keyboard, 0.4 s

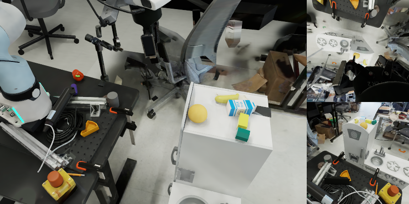R 6 393 582, 18 98 7, 5 -8 100, 90. Camera 744, 0 72 70, 100 0 0

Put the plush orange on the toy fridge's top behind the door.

> d35 f27 s13 k1 e3 j3
